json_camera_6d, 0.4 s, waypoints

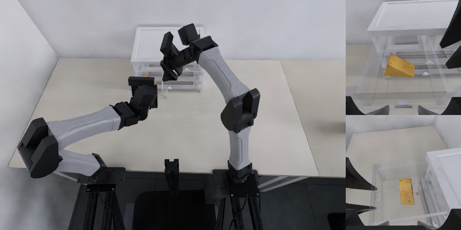R -30 -171 825, -79 21 58, 16 -84 52, 48. L -110 -77 843, 3 -58 82, 100 4 -2, 48. Camera 876, -2 -48 -87
{"right": {"position": [-0.030, -0.171, 0.825], "rotation": [-0.595, -0.500, -0.629, 0.157, -0.840, 0.520], "gripper": 0.048}, "left": {"position": [-0.110, -0.077, 0.843], "rotation": [0.020, -0.816, -0.577, 0.999, 0.036, -0.016], "gripper": 0.048}}

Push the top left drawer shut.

{"right": {"position": [0.010, -0.154, 0.845], "rotation": [-0.566, -0.546, -0.618, 0.261, -0.829, 0.495], "gripper": 0.047}, "left": {"position": [-0.108, -0.122, 0.862], "rotation": [0.009, -0.810, -0.586, 1.000, 0.023, -0.015], "gripper": 0.048}}
